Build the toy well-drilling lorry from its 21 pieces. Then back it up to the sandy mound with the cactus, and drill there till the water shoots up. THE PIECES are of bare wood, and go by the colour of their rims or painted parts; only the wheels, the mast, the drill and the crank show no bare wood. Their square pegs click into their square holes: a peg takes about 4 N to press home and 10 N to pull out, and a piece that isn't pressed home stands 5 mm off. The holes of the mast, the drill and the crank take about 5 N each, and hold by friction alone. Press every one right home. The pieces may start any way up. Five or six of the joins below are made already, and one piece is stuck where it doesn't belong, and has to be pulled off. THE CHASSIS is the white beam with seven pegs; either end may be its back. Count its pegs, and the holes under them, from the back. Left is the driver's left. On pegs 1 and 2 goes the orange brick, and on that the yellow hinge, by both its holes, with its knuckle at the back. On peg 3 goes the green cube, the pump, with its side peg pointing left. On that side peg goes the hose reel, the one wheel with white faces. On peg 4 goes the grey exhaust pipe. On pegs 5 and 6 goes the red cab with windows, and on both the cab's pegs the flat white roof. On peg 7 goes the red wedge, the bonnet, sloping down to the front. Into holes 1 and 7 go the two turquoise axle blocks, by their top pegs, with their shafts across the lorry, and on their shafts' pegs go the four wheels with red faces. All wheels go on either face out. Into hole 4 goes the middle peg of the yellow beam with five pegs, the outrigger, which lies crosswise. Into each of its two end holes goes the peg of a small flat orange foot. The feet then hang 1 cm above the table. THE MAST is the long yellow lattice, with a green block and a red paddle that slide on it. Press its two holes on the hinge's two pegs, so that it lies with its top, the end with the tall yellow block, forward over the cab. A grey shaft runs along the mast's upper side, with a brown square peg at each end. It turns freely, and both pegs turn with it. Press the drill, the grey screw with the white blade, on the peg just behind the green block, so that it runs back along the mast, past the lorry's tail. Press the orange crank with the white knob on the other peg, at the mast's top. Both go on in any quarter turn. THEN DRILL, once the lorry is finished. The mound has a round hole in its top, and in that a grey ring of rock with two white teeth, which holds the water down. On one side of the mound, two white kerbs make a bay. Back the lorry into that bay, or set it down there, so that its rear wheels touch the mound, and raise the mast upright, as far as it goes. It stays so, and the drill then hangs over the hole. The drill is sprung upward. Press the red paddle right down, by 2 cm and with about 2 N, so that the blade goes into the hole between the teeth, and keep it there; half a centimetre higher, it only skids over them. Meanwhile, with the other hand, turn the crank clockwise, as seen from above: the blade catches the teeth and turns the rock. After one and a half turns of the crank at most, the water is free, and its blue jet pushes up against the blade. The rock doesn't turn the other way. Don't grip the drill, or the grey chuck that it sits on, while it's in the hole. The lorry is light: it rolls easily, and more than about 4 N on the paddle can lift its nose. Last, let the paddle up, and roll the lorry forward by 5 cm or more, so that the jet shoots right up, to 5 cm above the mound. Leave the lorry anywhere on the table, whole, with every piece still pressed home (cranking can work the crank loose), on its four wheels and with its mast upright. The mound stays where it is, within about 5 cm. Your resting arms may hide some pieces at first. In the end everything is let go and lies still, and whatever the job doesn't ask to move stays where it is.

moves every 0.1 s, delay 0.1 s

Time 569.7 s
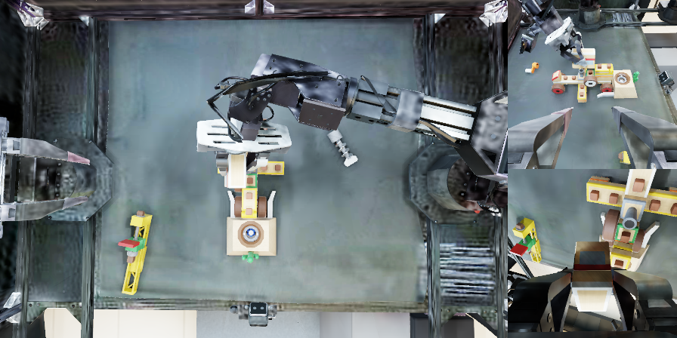C588 R486633256479585452403476501031 L435599250580560497504500600043

R520530542498502478490 L506508499501501504500
R511525527499501488490 L506508500501501503500
R504521514500501496490 L506508499500500503500
R498511507 L506508500500500504500
R499504503 L506508500500500503500
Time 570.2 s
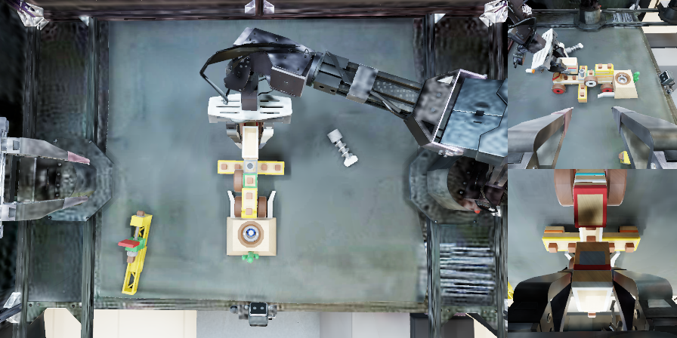C588 R493647268499587450400501503031 L435599250580560497504500600043

R500501503 L506508500501500504500
R500499502 L506508500501500503500
R499498502 L506508500501500503500
R500498503 L506508499501501503500
R499498503 L506508499501501504500
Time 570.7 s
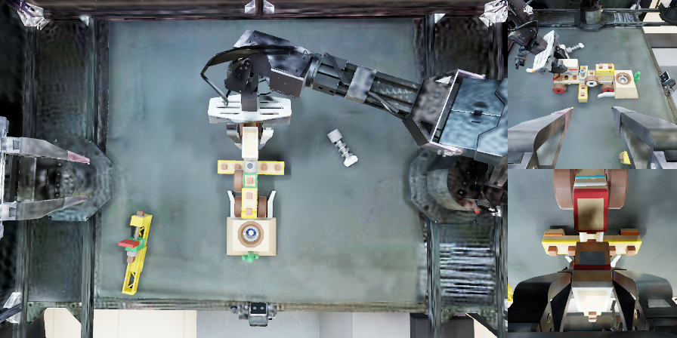C588 R493648268499586450400501504031 L435599250580560497503500600043

R500498503 L506508499500501504500
R499498502 L506508499500501504500
R499498502 L506508501500500503500
R499497502 L506508501501500503500
R499497502 L506507500501500503500
